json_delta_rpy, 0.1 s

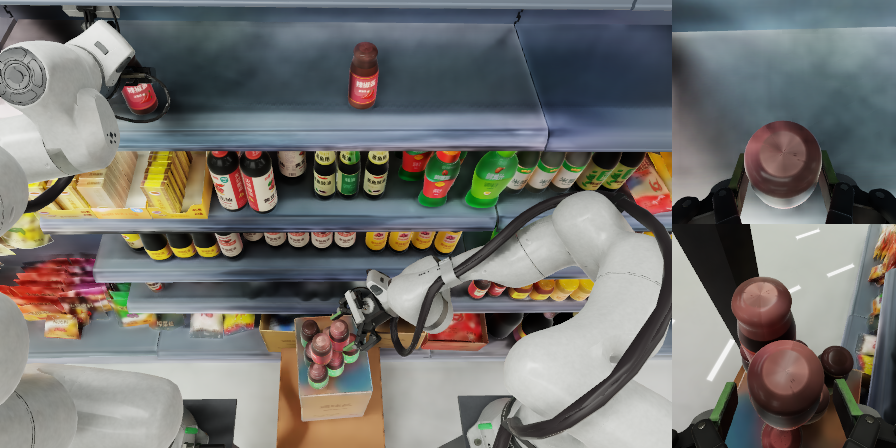R 280 -10 -198, -29 72 -63, 93 37 0, 80. L 594 398 403, 76 0 -65, 0 -100 1, 56. Camera -119 24 1025, 52 -2 -85, -1 -100 2

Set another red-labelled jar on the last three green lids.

{"right": {"position": {"x": 2.4, "y": -6.5, "z": 3.5}, "rotation": {"roll": -0.2, "pitch": -0.1, "yaw": -0.1}, "grip": 0.93}, "left": {"position": {"x": 0.2, "y": 0.0, "z": 5.1}, "grip": 0.46}}
